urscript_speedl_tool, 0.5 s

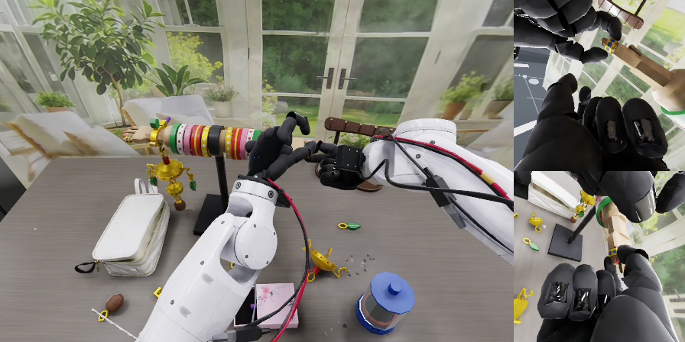R 111 389 475, -78 -10 62, -4 -98 -20, 17, tips -14 -140 203, -4 -155 196, -10 -117 108, 4 -115 106, 15 -113 97. L 103 321 443, 95 -2 32, -29 -42 86, 14, tips -8 146 195, -1 154 180, -8 129 111, 4 125 96, 20 119 86. Camera 690, -1 68 73, 100 1 0

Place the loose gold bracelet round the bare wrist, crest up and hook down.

speedl(in_tool([0.016, 0.000, -0.031, 0.00, 0.00, 0.00]), a=5) # right
rq_move(192) # right
set_thumb([-0.004, 0.004, 0.002]) # right
set_index([-0.002, -0.005, 0.003]) # right
set_middle([0.000, 0.000, 0.000]) # right
set_ring([0.000, 0.000, 0.000]) # right
set_little([0.000, 0.000, 0.000]) # right
speedl(in_tool([0.000, 0.000, 0.000, 0.00, 0.00, 0.00]), a=5) # left
rq_move(211) # left
set_thumb([0.000, 0.000, 0.000]) # left
set_index([0.000, 0.000, 0.000]) # left
set_middle([0.000, 0.000, 0.000]) # left
set_ring([0.000, 0.000, 0.000]) # left
set_little([0.000, 0.000, 0.000]) # left
